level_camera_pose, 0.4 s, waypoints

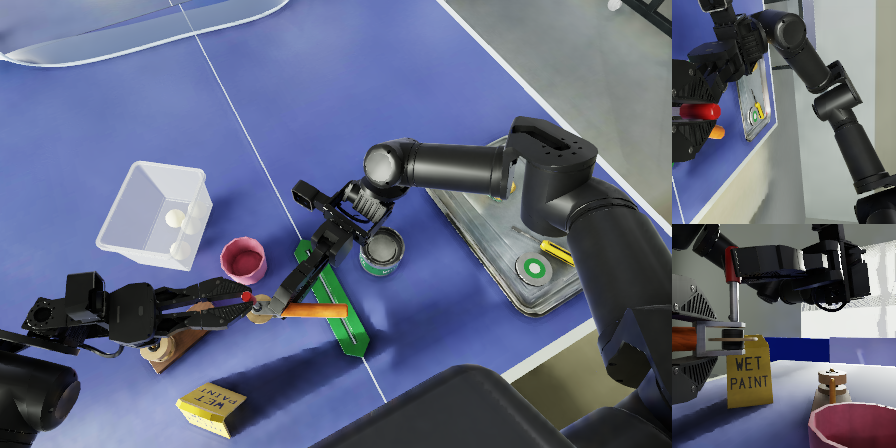R -95 632 145, -61 3 -80, 2 100 2, 33. L -140 555 141, 96 20 21, 21 4 -98, 15. Camera 756, 0 90 43, 100 0 0
R476658286439503420502600502033 L465639285596520521521504402015

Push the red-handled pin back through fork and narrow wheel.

R475656286440501420501600501000 L464636284596520521521503402000
